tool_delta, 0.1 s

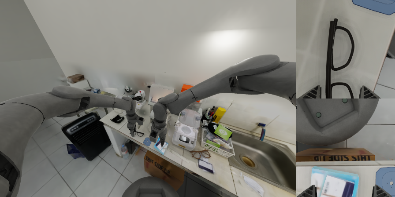R 67 601 335, 0 100 0, -88 0 48, 68. L -130 693 473, 0 100 -1, -18 -1 -98, 47. Base. Camera 712, 0 54 84, 100 0 0

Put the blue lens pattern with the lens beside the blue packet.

R500500500500500500501 L500501482500500500501
